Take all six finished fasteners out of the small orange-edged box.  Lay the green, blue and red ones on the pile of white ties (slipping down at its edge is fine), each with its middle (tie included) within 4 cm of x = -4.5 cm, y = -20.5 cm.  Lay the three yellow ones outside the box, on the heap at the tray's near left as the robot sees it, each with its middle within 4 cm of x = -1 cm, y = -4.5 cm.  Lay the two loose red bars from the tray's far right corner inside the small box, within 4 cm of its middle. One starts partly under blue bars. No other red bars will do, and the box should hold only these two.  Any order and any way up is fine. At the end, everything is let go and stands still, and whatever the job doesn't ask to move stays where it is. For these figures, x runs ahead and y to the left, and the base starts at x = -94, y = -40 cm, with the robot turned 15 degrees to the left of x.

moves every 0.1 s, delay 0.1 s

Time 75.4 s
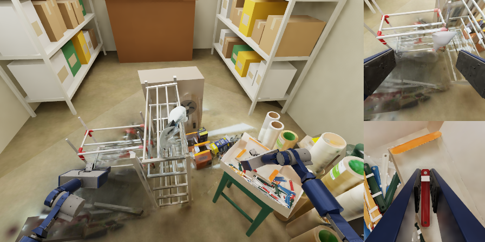C543 R593698380500584554594481528011e612628268 L404692362500567574600502498086e397641233 E500543

R499502500500500500510
R500500500500500500505
hold
hold
hold
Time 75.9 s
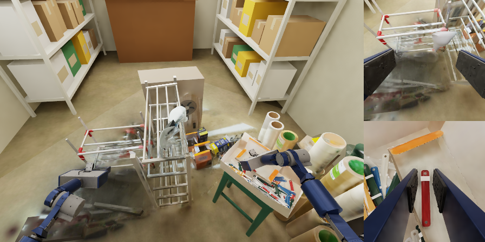C543 R592699380500584555594482528021e613628267 L404692362500567574600502498086e397641233 E500543

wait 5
R504482495
R509464490
R523472480499507501500
R533486472498513502500
R540496466497515502500
R542498466498515503500
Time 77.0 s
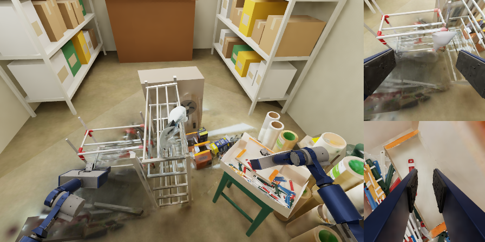C543 R604687369506585553598485513021e621629259 L404692362500567574600502498086e397641233 E500543

R542500464498516503500
R542499465498516503500
R541504469498514503500
R539509473498513502500
R538516479498510502500
